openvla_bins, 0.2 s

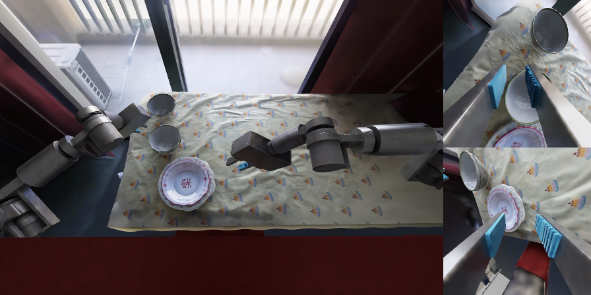R 47 55 627, -50 33 80, 85 36 39, 40. L -313 -77 742, -2 -1 100, 79 -62 1, 26. Base. Head 0 62. Camera 767, 1 -47 -89

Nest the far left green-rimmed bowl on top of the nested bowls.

128 128 128 128 128 128 139 125 106 146 130 123 124 91 128 128 128 128 128
